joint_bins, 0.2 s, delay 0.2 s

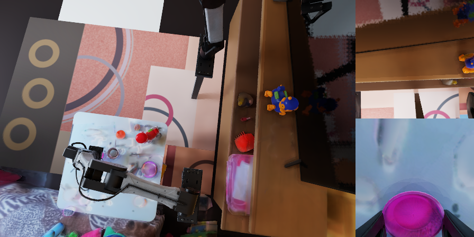R joints 170 177 127 -32 0 -8, -511 -223 29, -13 2 -99, 3 100 1, 53. L joints 12 77 97 -84 7 11, 274 347 592, 46 -3 -89, -1 -100 3, 98. Camera -74 -136 1091, -2 16 -99, 99 13 0

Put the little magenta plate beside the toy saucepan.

128 127 127 129 128 128 187 128 128 128 128 128 128 255
